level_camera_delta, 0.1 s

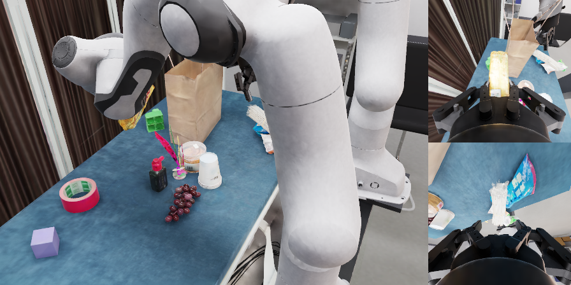R 147 616 1166, 31 82 -48, 84 0 54, 85. L -240 523 973, 23 71 67, 96 -5 -28, 40. Camera 764, -1 57 82, 100 2 0

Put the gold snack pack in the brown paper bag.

R500500500 L528475529510505496501
